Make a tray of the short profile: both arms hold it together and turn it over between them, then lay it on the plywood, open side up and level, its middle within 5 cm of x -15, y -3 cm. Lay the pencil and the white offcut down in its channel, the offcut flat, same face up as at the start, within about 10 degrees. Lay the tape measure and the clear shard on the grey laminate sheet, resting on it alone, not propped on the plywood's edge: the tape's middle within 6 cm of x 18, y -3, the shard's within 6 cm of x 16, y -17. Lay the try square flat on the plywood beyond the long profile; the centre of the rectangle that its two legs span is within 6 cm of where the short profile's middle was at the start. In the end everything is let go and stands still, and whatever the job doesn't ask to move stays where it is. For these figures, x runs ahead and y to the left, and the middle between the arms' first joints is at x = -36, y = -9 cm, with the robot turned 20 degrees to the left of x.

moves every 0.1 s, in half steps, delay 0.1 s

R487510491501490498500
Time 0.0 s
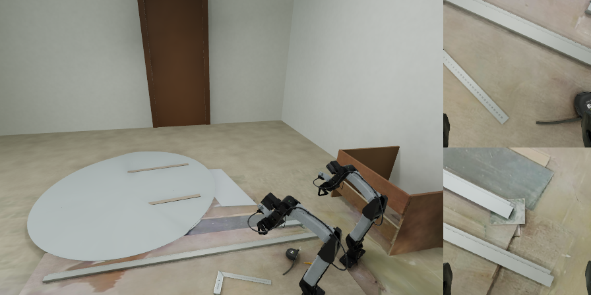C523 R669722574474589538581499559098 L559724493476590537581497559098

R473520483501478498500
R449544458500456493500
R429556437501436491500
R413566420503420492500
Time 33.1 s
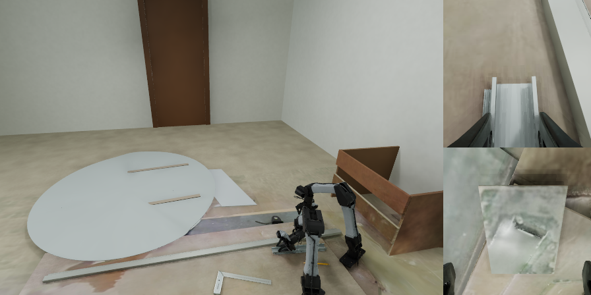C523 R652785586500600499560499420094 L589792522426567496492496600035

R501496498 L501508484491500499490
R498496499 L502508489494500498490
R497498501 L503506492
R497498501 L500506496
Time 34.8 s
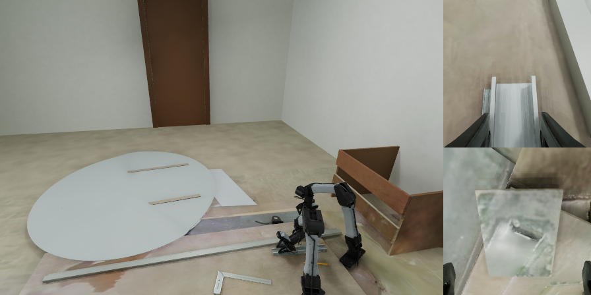C523 R652787586501600499560499420094 L589794519427568492491502600048

R493566500503502502500 L498490511
R496558502500502500500 L502462511505502503500
R497550501 L508442505502502501500
R498538499 L535426497505500489500
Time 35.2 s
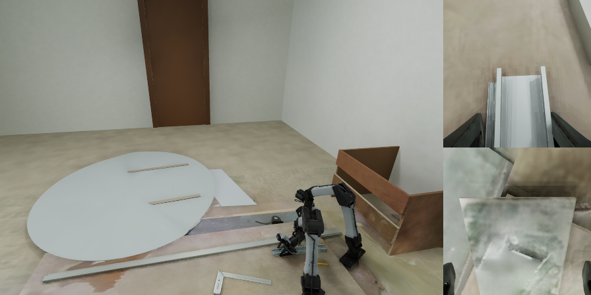C523 R652794586500600500560500420094 L589795518427568490491504599049

R500526496 L562414492511500476500
R499518497 L603434476515502455500
R500516496 L629460462515504440500
R502516494 L646484447511506431500
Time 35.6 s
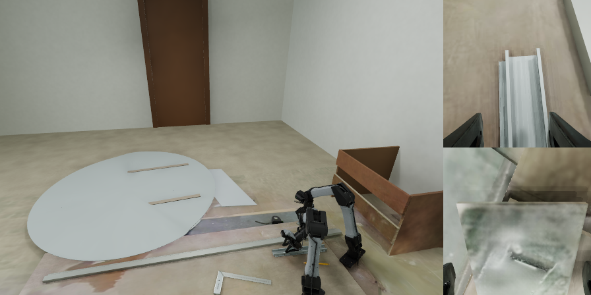C523 R652795586499600501560501420094 L600786516437578495493501600049

R502516494 L651498436506506425500
R502514494 L651500436502508423500
R500510496 L653498444502508423500
R500506496 L638496456502510430500
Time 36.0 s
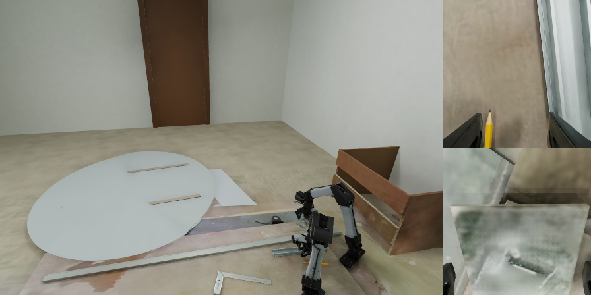C523 R652797586500600500559500419094 L624785504471596498501502600049

R500506496 L623494465501510439500
R500506496 L589494476503506454500
R500506496 L565492487504504467500
R500506496 L540490500507502478500
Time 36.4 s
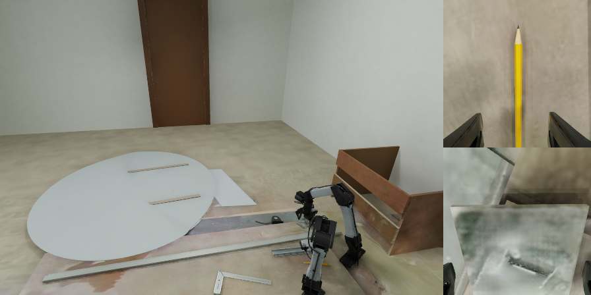C523 R652797586500600501559500419094 L638786498492600496506504600049

R500506496 L523488508509500487500
R499506497 L514488511511500490500
R499506497 L511488512510500492500
R500506496 L510488514510498495500
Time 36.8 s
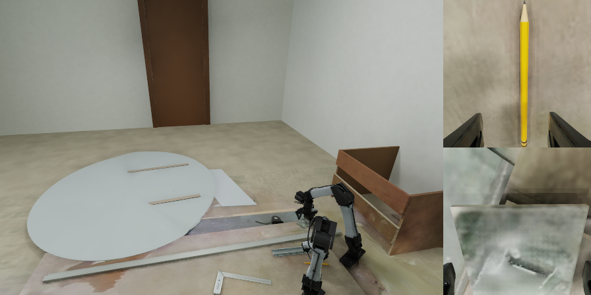C523 R652797586500600501559500419094 L640786497498600495507505600049

R499506497 L510488514510498495500
R500506496 L507490512509500497500
R500506496 L503492509507500497500
R500506496 L501496506
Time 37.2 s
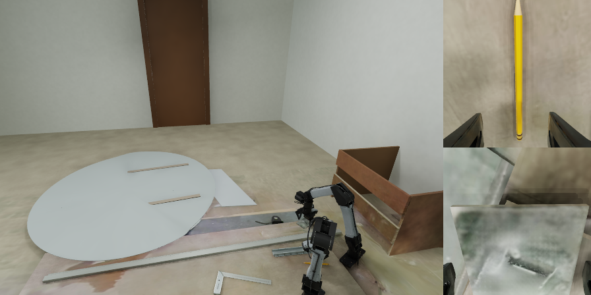C523 R652797586500600501559500419094 L642784498500600499507501600049

R500506496
R500506496
R500506496
R500504496496500500472 L508522505503500499500
R500500496496500500472 L517542511505500496500
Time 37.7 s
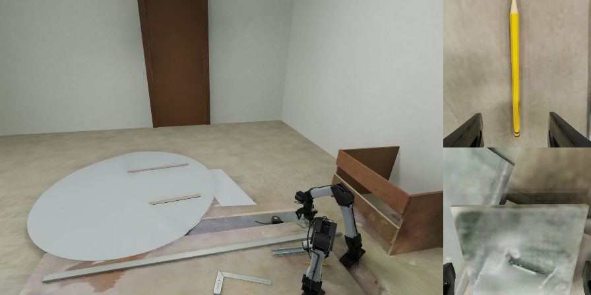C523 R653797586501600500559499419088 L642784498500600500507500600049

R497498501499500502484 L515564507
R497500501499498502493 L509576504500498500500
R502482494496498500493 L506566499499498502500
R505464489494498498493 L501550498499498502500
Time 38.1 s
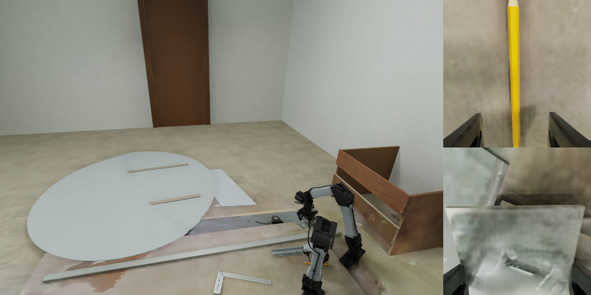C523 R653797585501600500558499419074 L643793498501600500507500600049

R497434501492504497490 L502528501
R489408517495508497490 L501516503
R467412559500522500490 L499512502
R458434580500532500490 L498510499
